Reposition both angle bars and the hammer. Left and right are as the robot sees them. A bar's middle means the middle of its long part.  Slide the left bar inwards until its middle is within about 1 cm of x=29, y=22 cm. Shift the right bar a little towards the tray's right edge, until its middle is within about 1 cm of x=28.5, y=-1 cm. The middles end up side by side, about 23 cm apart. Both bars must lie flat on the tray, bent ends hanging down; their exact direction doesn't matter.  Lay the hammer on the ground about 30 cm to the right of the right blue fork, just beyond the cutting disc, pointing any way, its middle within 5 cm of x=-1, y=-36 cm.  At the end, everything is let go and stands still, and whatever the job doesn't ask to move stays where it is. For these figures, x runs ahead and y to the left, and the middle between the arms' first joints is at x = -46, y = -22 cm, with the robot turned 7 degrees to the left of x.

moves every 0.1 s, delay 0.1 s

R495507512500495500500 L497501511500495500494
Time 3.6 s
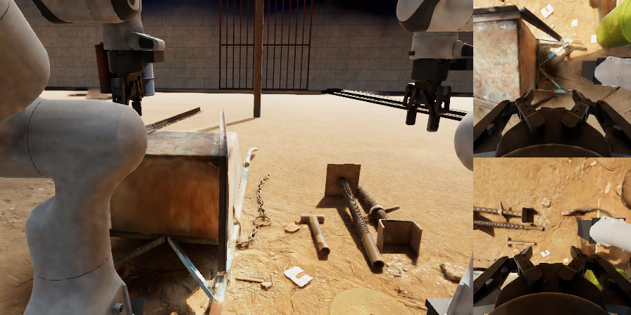C518 R614544439501600497502497400085e615456323 L438540441499600501498501400085e437457321

R489515524500489500500 L494502522500489500494
R484522534500485500500 L491503532500485500500
R482528540499482500492 L489505539499482500493
R481532543498481500492 L490506542498481500493
R482532544498481500495 L491507543498481500500
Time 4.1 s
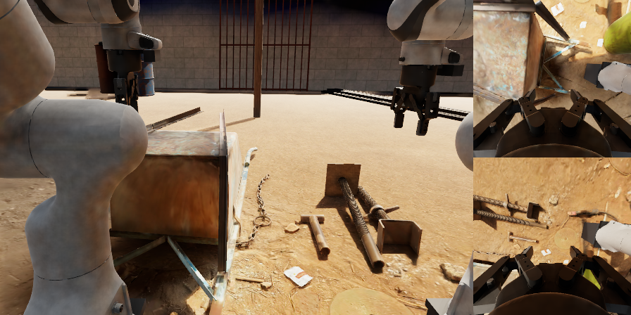C518 R610548447501600500515500401079e616453332 L435540448499600503511503401074e438454328

R483533545498481500500 L492507544498481499494
R483533545498481500500 L492507544498481499494
R483533544498481500500 L492507544499481499500
R483534544498481500492 L493507544499481499494
R484536544498480500492 L493507544499481499494
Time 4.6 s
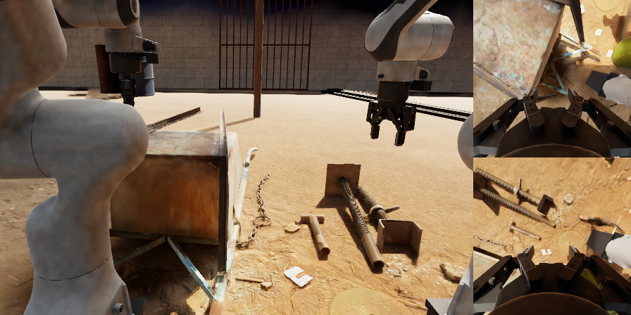C518 R604558461501600500537499407076e615449352 L430541461499600501533502406065e439450344

R484536543498481500495 L493507543499481499500
R485538543499481500500 L493507544499480499494
R485539543499481500500 L493507544499480498494
R485539541499481501500 L493507544499481498495
R485540541499481501493 L492508544499481499493
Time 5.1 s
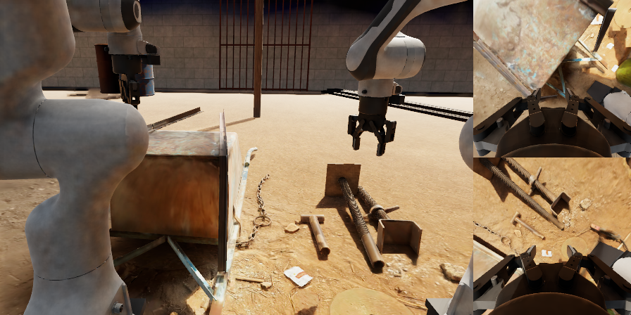C518 R598569474501600499557499418069e612450371 L427542475499600501553501415054e438448358

R484541540499481501493 L492508545500480499493
R483542540499481501493 L493509544500481499495
R483544539499481501494 L492509544500481499494
R482545538499481501500 L492509544499481499494
R483545537499481501500 L491509544499481499494
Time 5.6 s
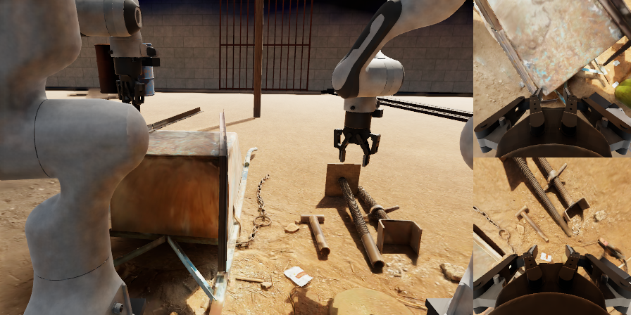C518 R593582486501600499575498434060e609455389 L423544488499600500571501429043e436450372

R483546536500481501500 L491509544499481499500
R484547535500481501500 L490510543499480499500
R485548534500481501500 L490510542498481499500
R487549533500481501495 L490511541498481499500
R488550533500481500495 L490511541497481499500
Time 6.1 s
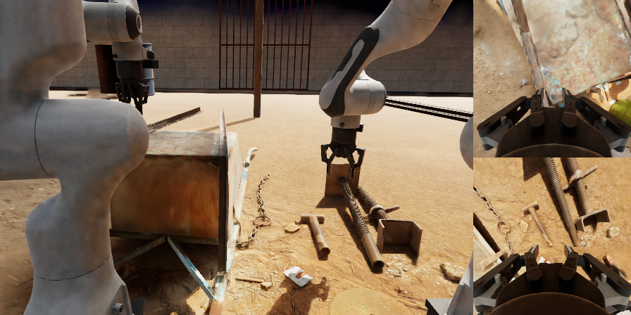C518 R587596496501600499588499452057e605463404 L419546503500600502585501447041e434454386

R490550533500481500500 L490511539497481499500
R491552531500481500500 L489512539497486499500
R491553530501481501500 L489514538497491499500
R491553529501481501500 L490515537497495500500
R492554527501482501500 L493512527497496500500
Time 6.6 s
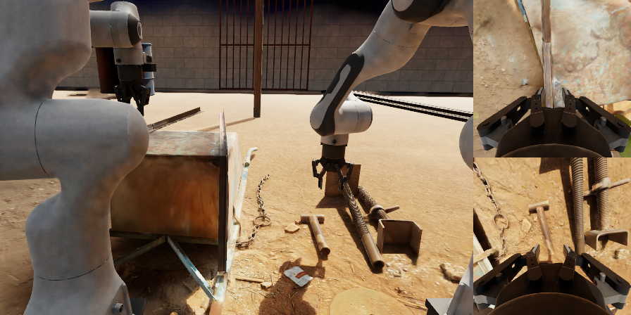C518 R583612504501600499596499473053e603475417 L415550516500600502592501462041e432459398

R492555526500483501500 L496509517497497500500
R493552525500484501500 L498505508497498500500
R494541521501488501500 L499501503497498500500
R495536518501492501500 L500500500497498500500
R496532515501495501500 L500500499497498500500
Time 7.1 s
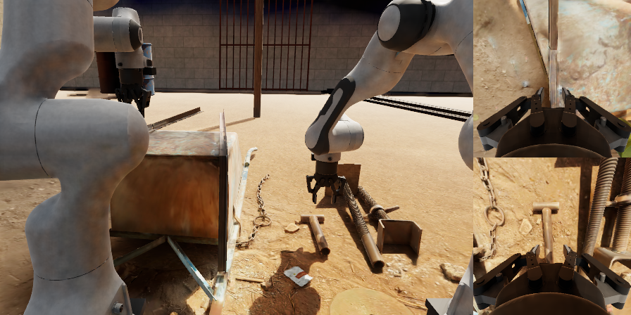C518 R581628510501600499600499490053e603487427 L414552522500600501593500463041e431464405

R496529513501497501500
R497526512 L500503501
R497524510 L500503501
R497521509
R497519509
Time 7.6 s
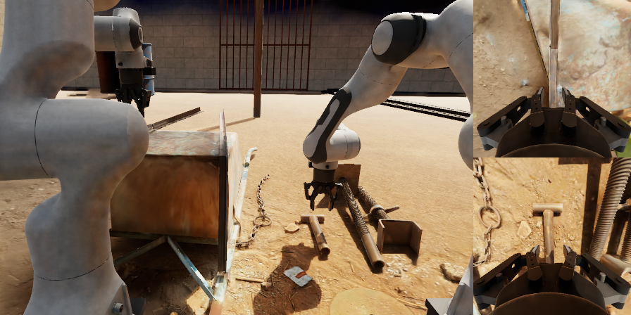C518 R580634513501600499600499492053e602494430 L414552522501600499593499464041e430464406

R497518508
R497518508
R498518507
R498515506
R498512505
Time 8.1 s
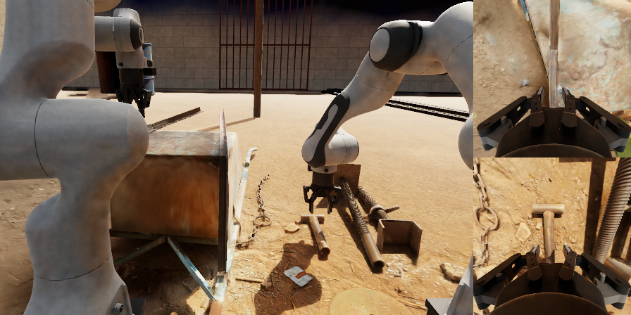C518 R580639514501600499600499492053e602497432 L414552522501600499593499464041e430465406

R498510505
R498508505
R499507504
R499506502
R500503501
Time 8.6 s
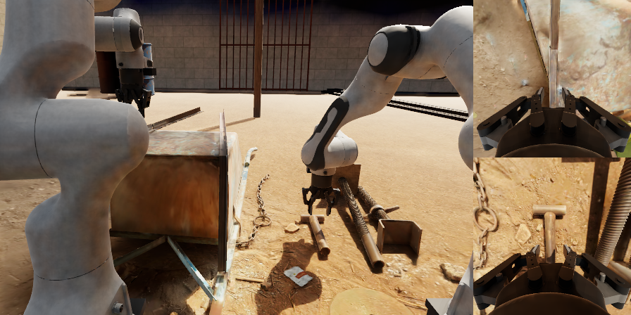C518 R579641515501600500600499493053e602499433 L414552522501600499593499464041e430465406

hold
hold
R501498500
hold
hold
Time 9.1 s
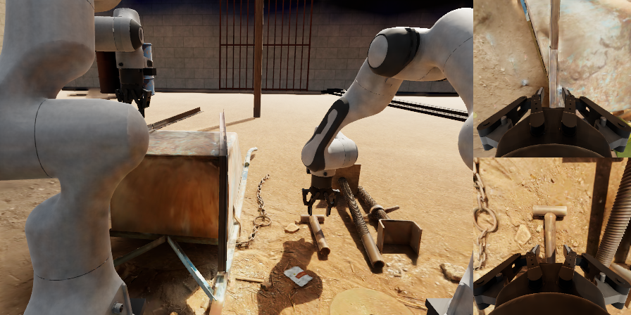C518 R579642516500600500600500494053e602501434 L414552522501600499593499464041e430465406

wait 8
R499511500 L496509500
R497523501 L491517502
R497535501 L492527503
R496543504 L493534506
R496542506 L495534509
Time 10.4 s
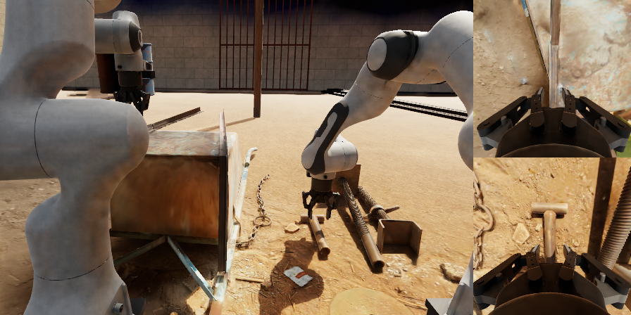C518 R579646514500600499600500494053e602503434 L413555520500600497594499465041e430465406

R496538508 L496532511503501500500
R497527509 L497524511503502500500
R497519510 L497517511503502500500
R497511510 L497511511503501500500
R497508509 L497508511504501500500
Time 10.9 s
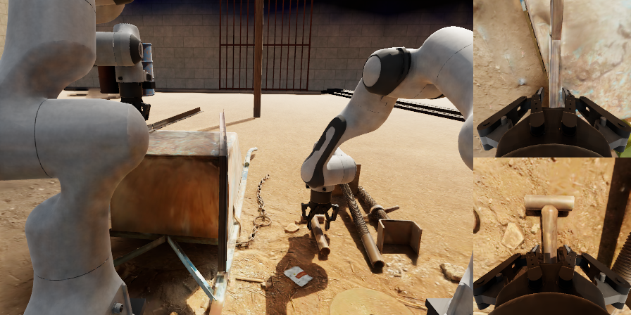C518 R579656514500600498600500494053e602511437 L413564520500600496594498465041e430466408

R497506507502500500460 L497507511504501500460
R498506506501500500460 L497507510503501500460
R498506505501500500460 L497507509503501500463
R498506505501500500460 L497506510503501500472
R499506504501500499468 L497506508502501500481
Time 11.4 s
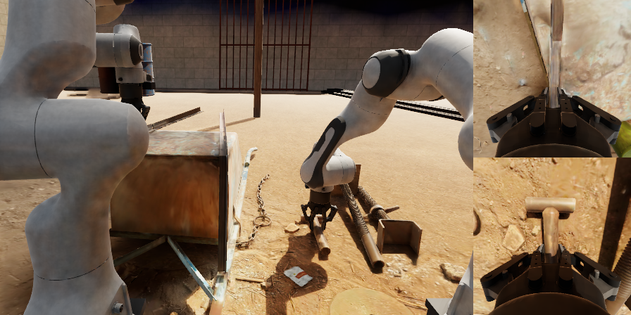C518 R579656515499600499600500494031e602512437 L412564521500600498594499465015e430467408

R500506504501500499470 L499505506501501499490
R500506504501500499470 L501505504
R500506504501500499470 L501505504
R500506504 L501505504
R500506504 L501505504
R500506504 L501505504
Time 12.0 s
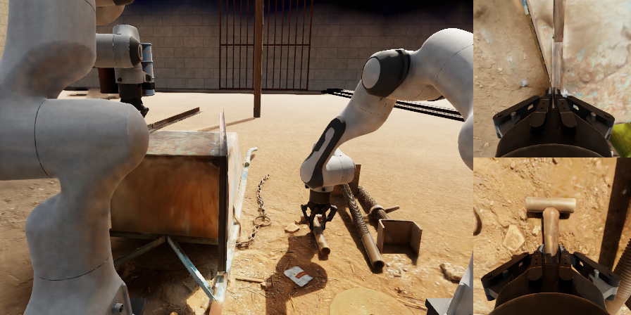C518 R579656515499600499600500494030e602512437 L412564522499600499593500464004e430467409

R500506504 L501505504
R500506504 L502505504
R499497502 L502501504
R498489501 L502498503
R498484499 L502496503
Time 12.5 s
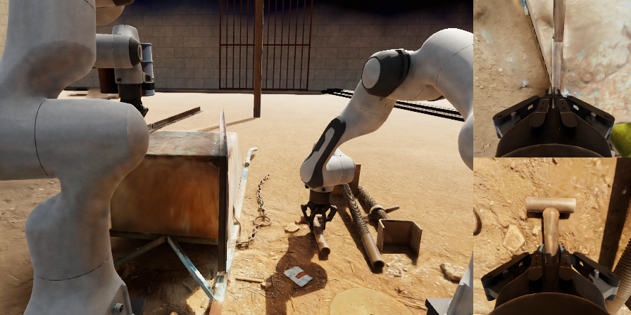C518 R579656515499600499600500494030e602512437 L411564522499600499593500463004e430467409

R498483499 L502495503
R497479498 L502494503
R497475497 L502492503
R497472497 L502491503
R498469496 L502490503
R499467496 L502489503
R500465495 L502488503
R500464495 L502487503
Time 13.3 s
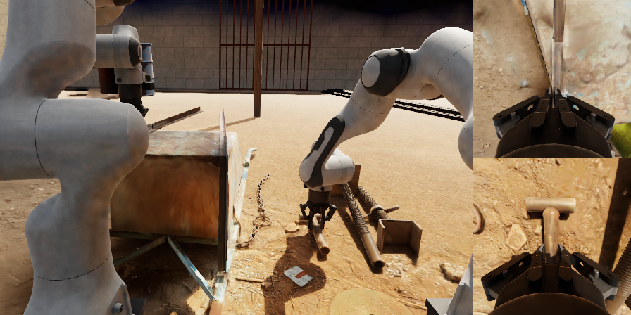C518 R578655515500600499600500495030e601511437 L411565522499600499593500463004e430467409

R500467495 L502487503
R500470494 L502487503
R500473494 L502487503
R500475494 L502487503
R500475495 L502487503
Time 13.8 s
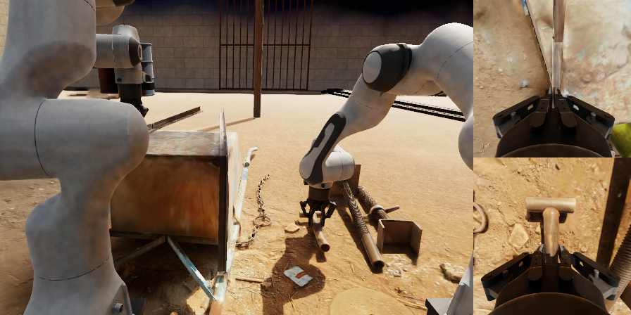C518 R577653515500600500600500495030e601509436 L411564522499600499593500463004e430467409

R500475496 L502487501
R500476497 L502487499
R500479498 L502487498
R501484499 L501488497
R501490500 L500491496
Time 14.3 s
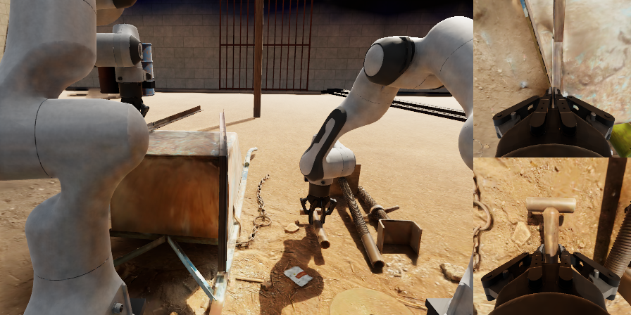C518 R577648513500600500600500494030e601505435 L412563524501600499593499464004e429468410

R502497501 L499493495
R502502501 L499496495
R502504501 L500497495
R501504502 L500499496
R501504503 L501500496
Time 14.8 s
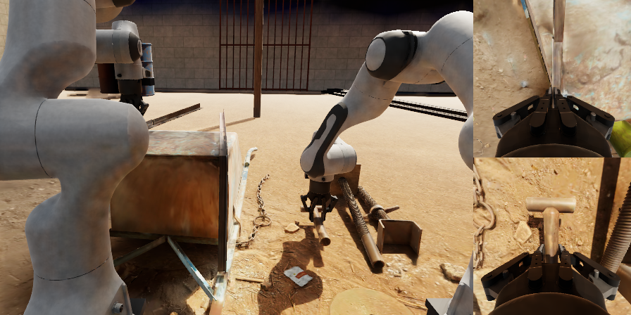C518 R577645513500600500600500494030e601502434 L412561524501600499593499464004e429467409

R500503503 L501502496
R499503503 L501502497
R499503503 L500501498
R499503504
R499503504
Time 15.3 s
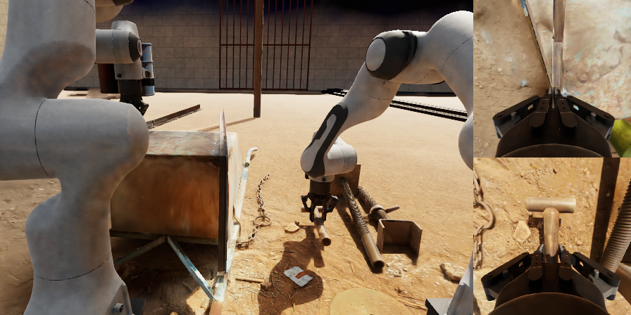C518 R578646513500600500600500494030e601502434 L412561522501600498593498464004e429467409

R499502504 L500500502
R499502503 L500500503
R499501502 L500501503
L500501503
L500501503
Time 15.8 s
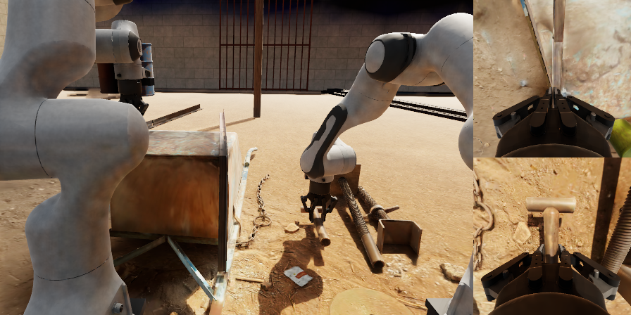C518 R578647514500600500600500494030e601503434 L412561522501600498593499464004e430466408

L500501503
L500501502
hold
hold
hold
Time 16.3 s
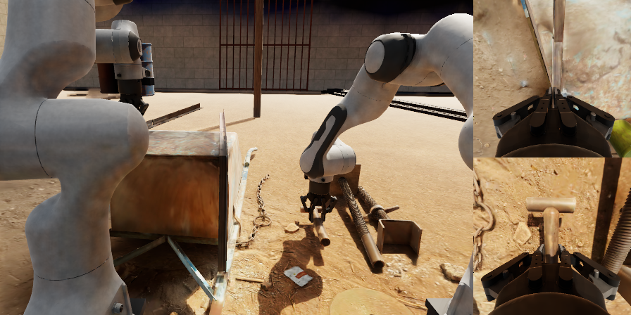C518 R577647514500600500600500494030e601503434 L412561523501600499593499464004e430466408

hold
R499499484500502500490 L503501500
R498498470500503500490 L506500499
R498497463500504500490 L507500498
R498493454501505500490 L508499497
R498489449502505501490 L509498496
R500486453502505501490 L507497496
R501485450502505500490 L508497495
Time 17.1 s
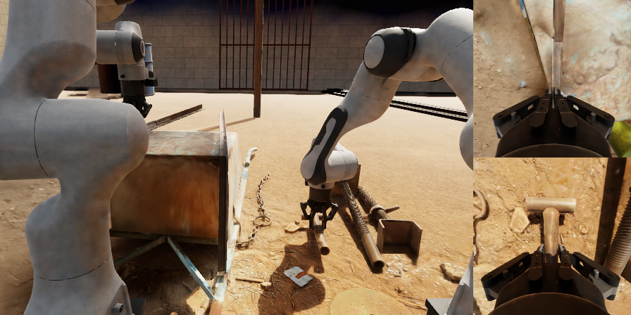C518 R576649502500600498599499490030e599500433 L415562523501600499593499464004e430466408

R501484448502506500490 L508496494
R501485452502506500490 L508496494
R500489450502506501490 L508497493
R501493450503506501490 L508498494
R502495454503505501490 L507499494
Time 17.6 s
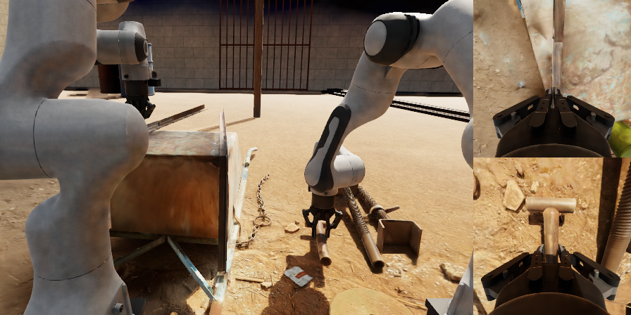C518 R575648489501600497599499485030e597494429 L418562522501600499593499464004e431466408

R502502463503505501490 L505501495
R502506474502504501490 L503502495
R502507483503504501490 L502502496
R502509490503503501490 L501502496
R502510492503503501490 L501501497
